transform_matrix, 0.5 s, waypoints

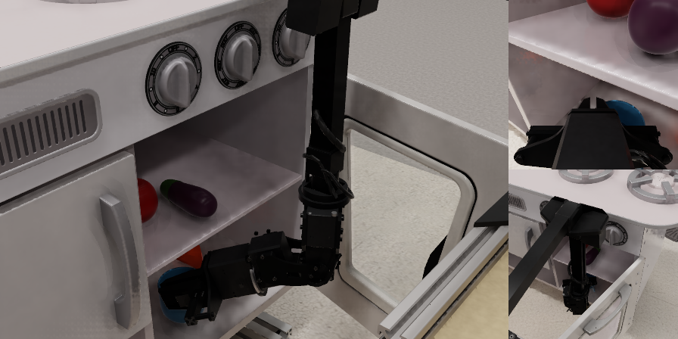R 375 105 63, 80 51 -34, 54 -84 2, 6. Camera -29 448 510, 56 -66 -49, -76 -65 0
matrix: 0.273 0.541 0.795 0.375 0.195 -0.841 0.505 0.105 0.942 0.017 -0.335 0.063; gripper: 0.006

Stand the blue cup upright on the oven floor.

matrix: 0.278 0.534 0.798 0.394 0.193 -0.845 0.498 0.117 0.941 0.016 -0.339 0.055; gripper: 0.001
